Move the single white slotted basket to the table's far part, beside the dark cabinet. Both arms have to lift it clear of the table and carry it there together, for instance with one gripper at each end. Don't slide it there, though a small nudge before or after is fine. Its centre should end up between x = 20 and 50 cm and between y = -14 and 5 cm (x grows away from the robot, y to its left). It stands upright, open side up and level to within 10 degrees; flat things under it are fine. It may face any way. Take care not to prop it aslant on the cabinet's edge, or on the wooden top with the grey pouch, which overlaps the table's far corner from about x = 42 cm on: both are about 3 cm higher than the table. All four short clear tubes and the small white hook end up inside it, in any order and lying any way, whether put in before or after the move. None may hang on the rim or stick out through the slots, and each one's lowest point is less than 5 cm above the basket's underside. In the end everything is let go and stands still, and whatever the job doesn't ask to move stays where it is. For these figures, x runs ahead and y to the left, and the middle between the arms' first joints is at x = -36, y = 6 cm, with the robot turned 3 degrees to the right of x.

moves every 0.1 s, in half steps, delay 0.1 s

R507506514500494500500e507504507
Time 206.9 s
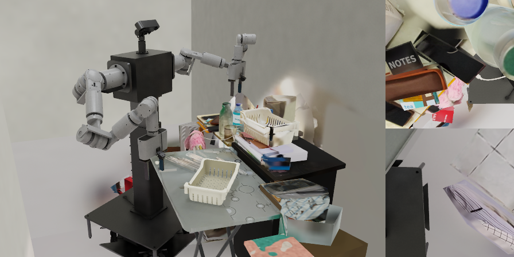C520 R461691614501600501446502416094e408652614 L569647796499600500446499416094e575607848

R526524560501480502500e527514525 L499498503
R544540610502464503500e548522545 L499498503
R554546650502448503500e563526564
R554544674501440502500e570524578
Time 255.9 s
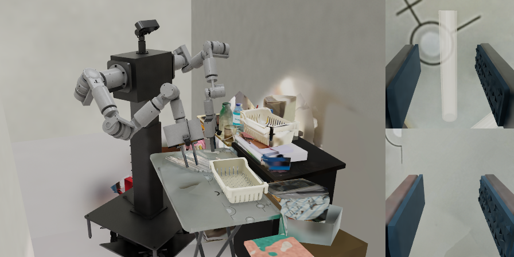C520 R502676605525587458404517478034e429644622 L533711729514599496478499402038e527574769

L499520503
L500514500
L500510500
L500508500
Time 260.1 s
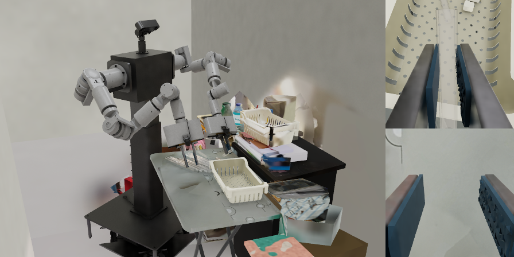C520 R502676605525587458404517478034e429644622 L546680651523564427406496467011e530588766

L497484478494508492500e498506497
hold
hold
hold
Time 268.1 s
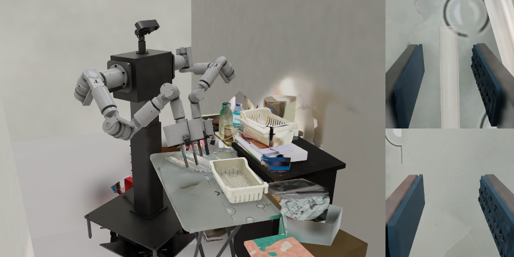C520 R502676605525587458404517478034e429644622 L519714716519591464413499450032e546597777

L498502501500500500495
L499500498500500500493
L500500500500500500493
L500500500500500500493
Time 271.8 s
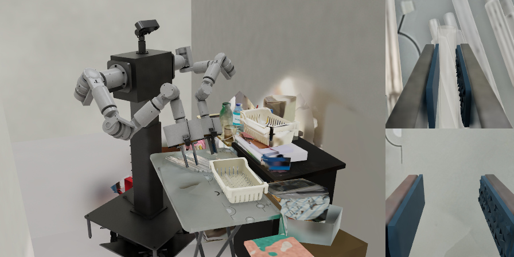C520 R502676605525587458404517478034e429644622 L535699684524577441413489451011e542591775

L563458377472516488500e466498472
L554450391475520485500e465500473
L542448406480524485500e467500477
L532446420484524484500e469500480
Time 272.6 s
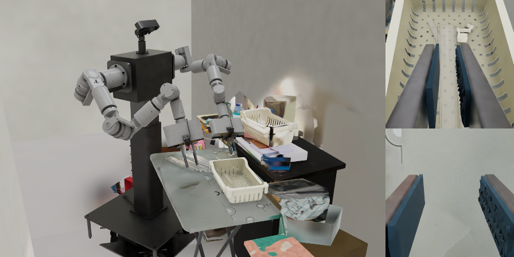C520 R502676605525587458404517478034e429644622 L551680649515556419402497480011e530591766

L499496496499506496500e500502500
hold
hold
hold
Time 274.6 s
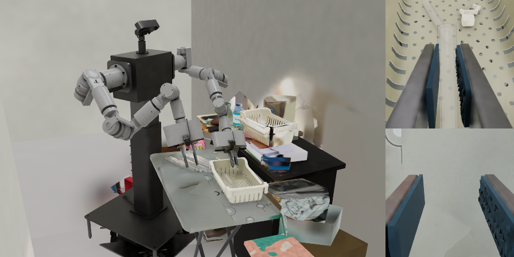C520 R502676605525587458404517478034e429644622 L554697645514556418401500483011e527611764

L499522498
L500524500
L498526501
L498524501
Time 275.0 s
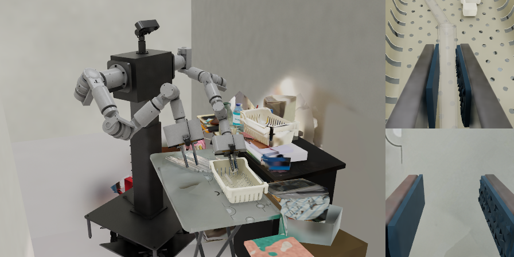C520 R502676605525587458404517478034e429644622 L554702645514556418401500483011e525617763

L498512501501498502514
L498504501501498502514
L500500500500500500507
hold
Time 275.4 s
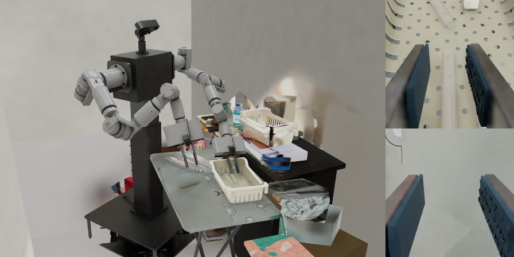C520 R502676605525587458404517478034e429644622 L554704645514556418402500482024e524619763

hold
hold
L500488500
L499476503
L499472503
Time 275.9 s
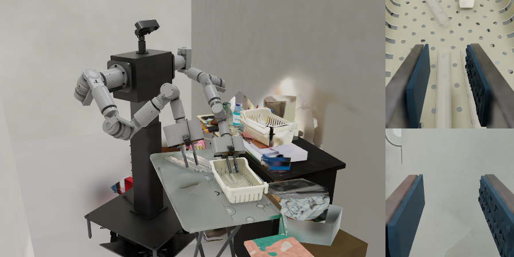C520 R502676605525587458404517478034e429644622 L553702645514556419401500483024e525616763

L501470502
L499472503
L501476502
L499478506499500498512
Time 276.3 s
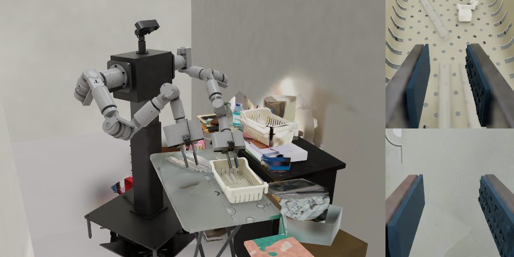C520 R502676605525587458404517478034e429644622 L552696646514556419401500483024e528609764

L498476511499500498512
L501472512
L500474510
L498478508
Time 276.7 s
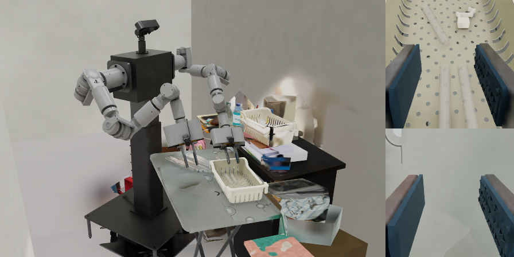C520 R502676605525587458404517478034e429644622 L552691648514556418402500483036e532603766

L498488508
L498496511
L498498508
L496492512
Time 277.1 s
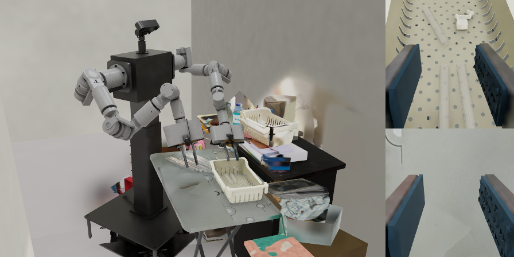C520 R502676605525587458404517478034e429644622 L551689650514556418402500483036e535600768

L494486519
L496482519
L496486519
L500492510
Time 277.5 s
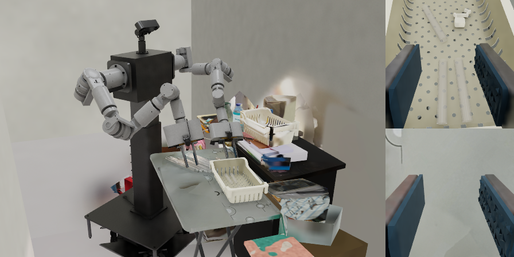C520 R502676605525587458404517478034e429644622 L550686654514556418402500483036e539598771

hold
hold
hold
L495502503501500502500e496494498
L482512520505498504500e500490500
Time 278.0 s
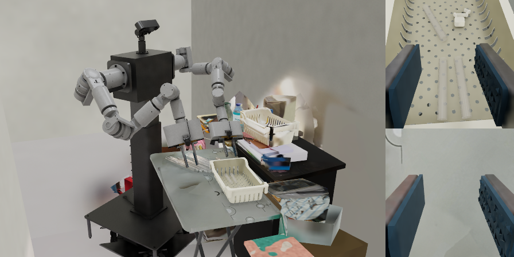C520 R502676605525587458404517478034e429644622 L550686655514556418402499482036e540596772

L468524541511496502500e507486507
L451534563518496505500e511482512
L435544588524496507500e513478515
L423550614532498507500e514474517
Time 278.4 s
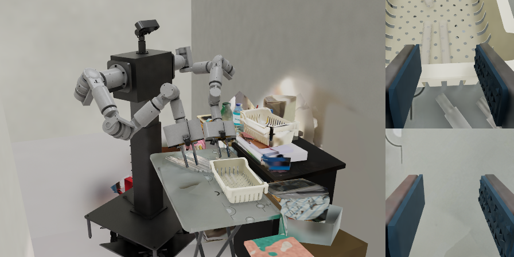C520 R502676605525587458404517478034e429644622 L539694668514567427402499480036e542592774

L411550639539502507500e515472519
L403546659543506507500e514472520
L405536669545512506500e514474520
L412524669543514507500e512476518
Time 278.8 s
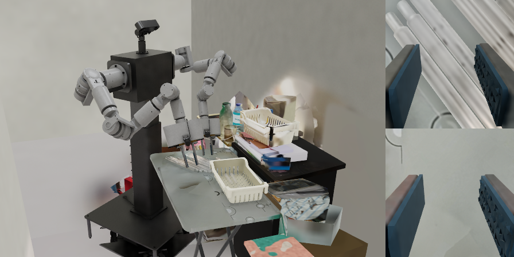C520 R502676605525587458404517478034e429644622 L518704702507587451401500487036e545587778

L424514654539514505500e510480515
L444504620531514503500e507486510
L468500573517508503500e506490508
L488500525506502501500e502496503
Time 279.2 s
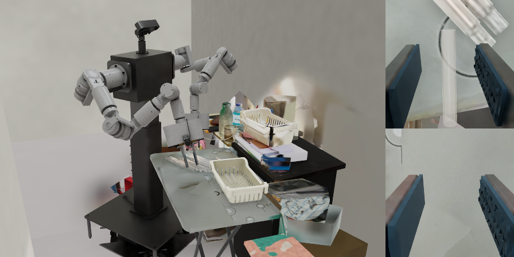C520 R502676605525587458404517478034e429644622 L505705728501596472400499496036e546584780

hold
hold
hold
hold
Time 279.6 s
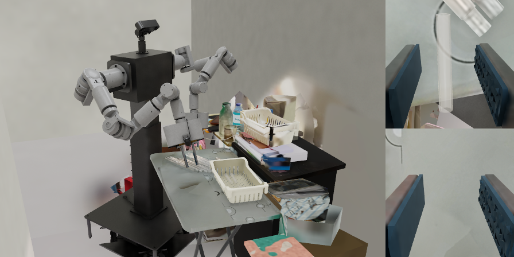C520 R502676605525587458404517478034e429644622 L505705728501596472400500496036e547584781

L503512501500500500495
L506524501500500500495
L504526502501498502494
L501518502
L500516500e509528503
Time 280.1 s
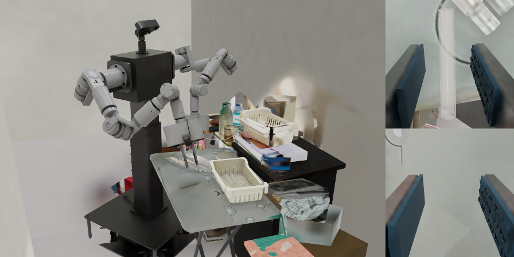C520 R502676605525587458404517478034e429644622 L506710728500596472400499495030e547587780

L500520500e512534504
L498518501
L500514500
L500510500
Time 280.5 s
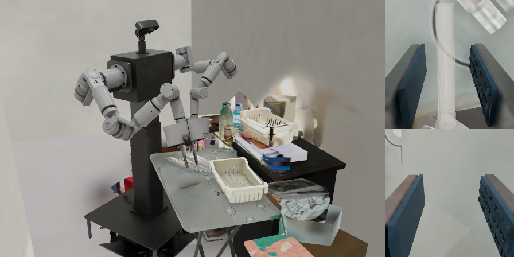C520 R502676605525587458404517478034e429644622 L506713728500596472400499495029e548592780

L500508500
L500504500500500500495e506514505
L498502501500500500495e506512505
L498500501500500500493
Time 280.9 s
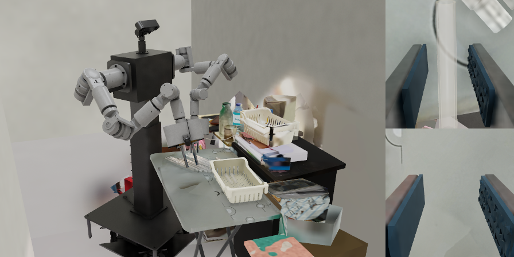C520 R502676605525587458404517478034e429644622 L506714728500596472400499495026e549593780

L500500500500500500493
L502500499500500500493
L500500500500500500493
L500500500500500500493
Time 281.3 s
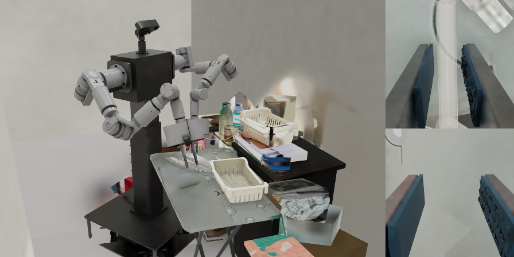C520 R502676605525587458404517478034e429644622 L506714728501596472400499495016e549594781

L500500500500500500494
L500500500500500500495
L500500500500500500495
L500500500500500500495
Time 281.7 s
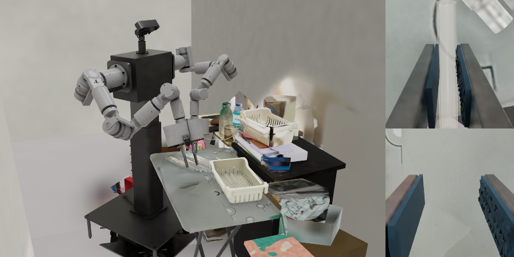C520 R502676605525587458404517478034e429644622 L506714728501596472400499495010e549594781

L500500500500500500495
L500500500500500500495
L500490500500500500507
L500478500
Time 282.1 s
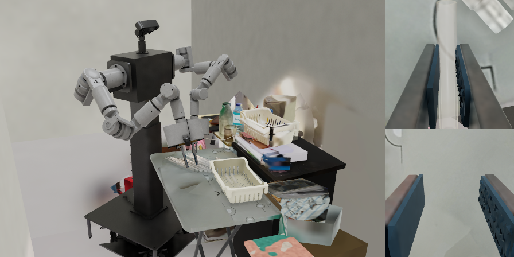C520 R502676605525587458404517478034e429644622 L506714728501596472400499495010e549593781

L502472499
L502472499
L500472500
L500472500e509494513
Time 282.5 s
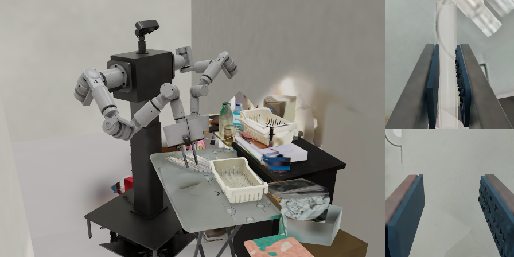C520 R502676605525587458404517478034e429644622 L506708728501596472400499495010e550590782

L500476500e511498512
L500488500
hold
hold
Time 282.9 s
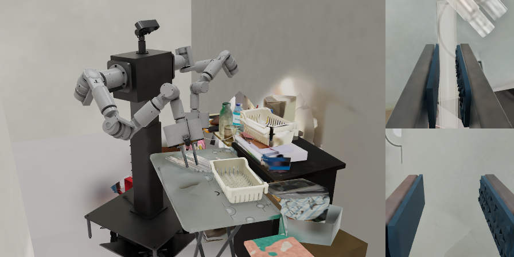C520 R502676605525587458404517478034e429644622 L506705728501596472400499495010e551589784

hold
L506500484494498499500e498498497
L524500440484492499500e490498490
L548496382473484496500e481500479
L567486340461482495500e471500469
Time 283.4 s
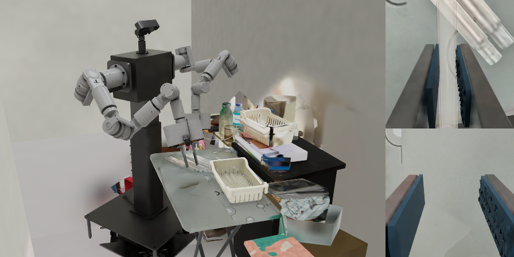C520 R502676605525587458404517478034e429644622 L512704715504592462401499488011e548588781

L578472316452486494500e464500464
L580454309452492494500e458502461
L573438319453500496500e454502461
L560424336458506495500e454502464
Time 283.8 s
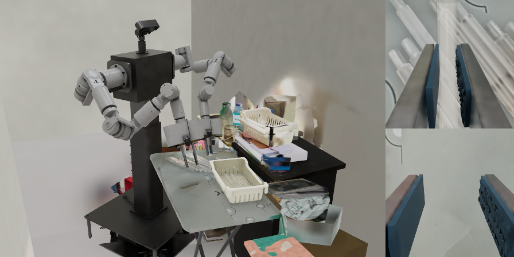C520 R502676605525587458404517478034e429644622 L529695674511572432402496480011e540589774

L540426364467514491500e455504466
L528430389476516493500e458504471
L515442419485518493500e464504476
L509456446491512494500e473504482
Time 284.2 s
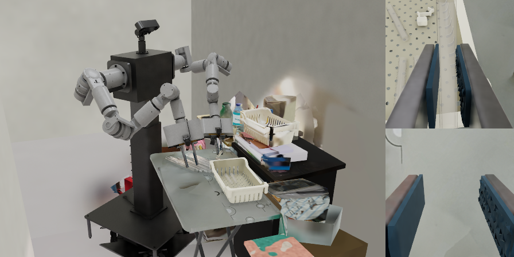C520 R502676605525587458404517478034e429644622 L536680650506557418400497491011e532589768

L505478472497508495500e487504492
L499494491e499504498
hold
hold
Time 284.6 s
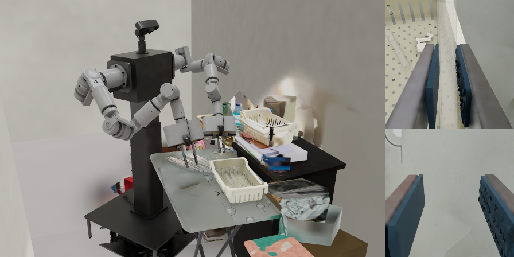C520 R502676605525587458404517478034e429644622 L537677646504556417400500495011e529589766

hold
hold
L502512499
L502524496
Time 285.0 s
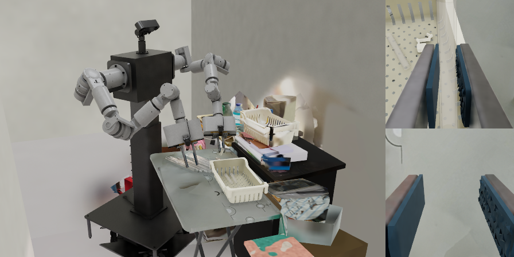C520 R502676605525587458404517478034e429644622 L537678646504556417400500495011e529591765

L499528496
L501528497
L501522497
L499524498
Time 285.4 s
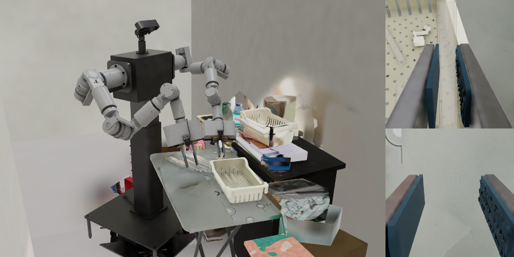C520 R502676605525587458404517478034e429644622 L537684645504556417400499495011e529596765

L501526497
L501528497
L501528497
L501524497
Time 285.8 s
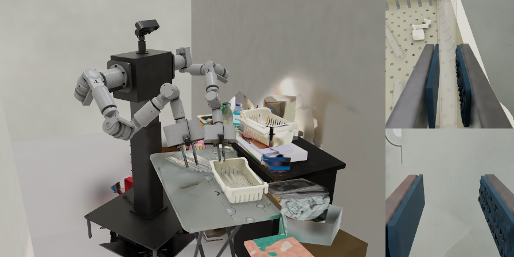C520 R502676605525587458404517478034e429644622 L537689644504556417400499494011e528602764

L501524497
L499526496
L498528497
L499528498
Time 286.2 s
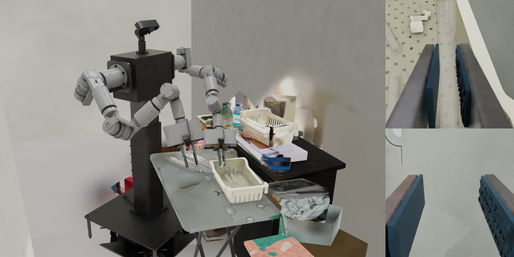C520 R502676605525587458404517478034e429644622 L538694643504556417400499494011e527608764

L499524498497500499500
L499522498
L497526499e488522496
L498526501e484518494
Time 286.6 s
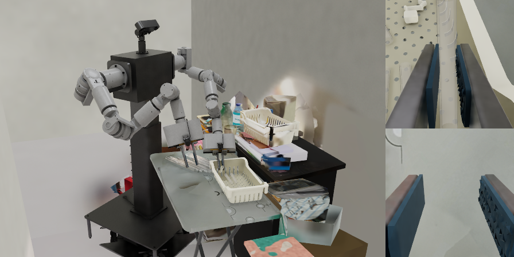C520 R502676605525587458404517478034e429644622 L538700643505555417400501495011e527614764

L500520500
L498512501501500502514
L500504500501500502514
L500500500500500500507
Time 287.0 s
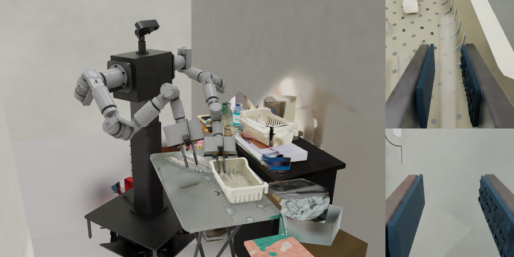C520 R502676605525587458404517478034e429644622 L538703643504556417400499495024e525616763

hold
hold
hold
L498488501
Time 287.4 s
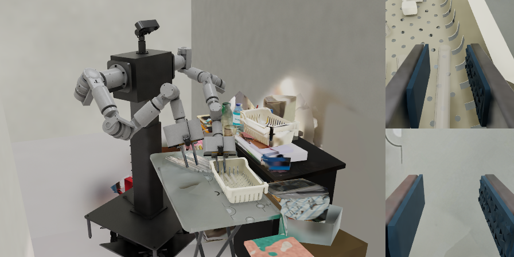C520 R502676605525587458404517478034e429644622 L537702643504555417400500495024e525615763

L499476503
L499472503
L501470502
L499472503
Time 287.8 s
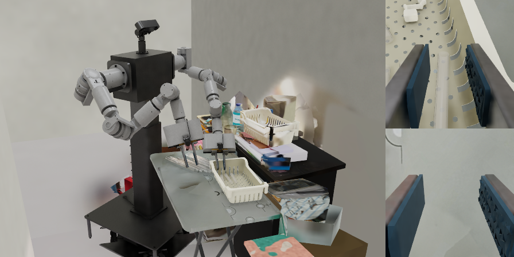C520 R502676605525587458404517478034e429644622 L537697644504555417400500495024e527610764

L501478502
L500478507
L498476511
L500474510
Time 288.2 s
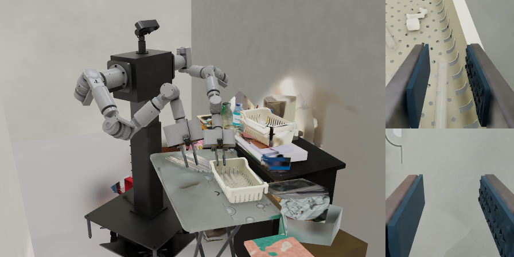C520 R502676605525587458404517478034e429644622 L537692645504555417400500495024e530605765

L500474510
L498478508
L497480514
L498480518
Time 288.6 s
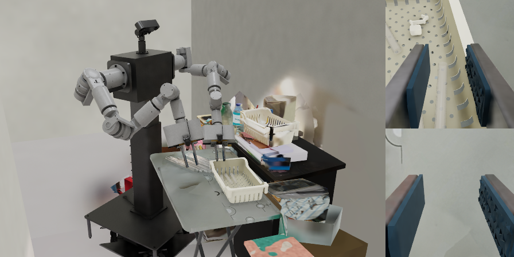C520 R502676605525587458404517478034e429644622 L536688648504555417400500495024e534600768

L496482519
L495480518
L495480521
L496480519
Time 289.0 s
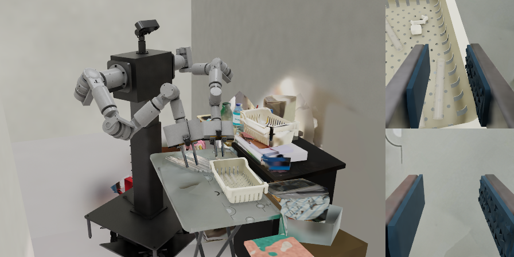C520 R502676605525587458404517478034e429644622 L535683652504555417400499495024e539597771

L499484516e510480510
L500492507e502488503
L500496500
hold
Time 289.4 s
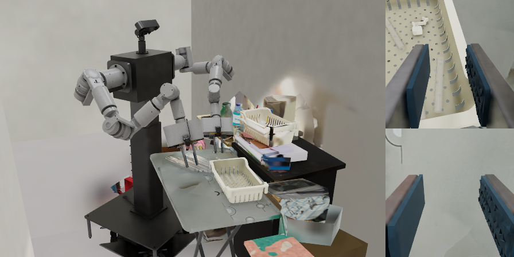C520 R502676605525587458404517478034e429644622 L535681654504555417400500495024e541594773

hold
hold
hold
hold
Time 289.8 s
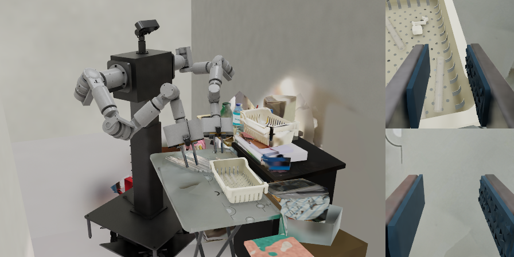C520 R502676605525587458404517478034e429644622 L535681654504555417400500495024e541594773

hold
hold
hold
hold
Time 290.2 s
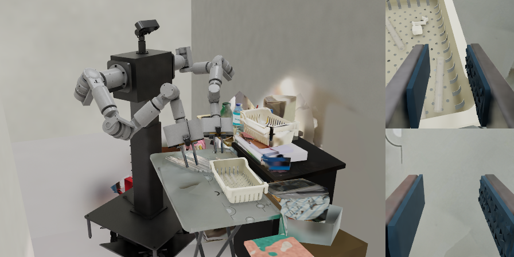C520 R502676605525587458404517478034e429644622 L535681654504555417400500495024e541594773

hold
hold
hold
hold
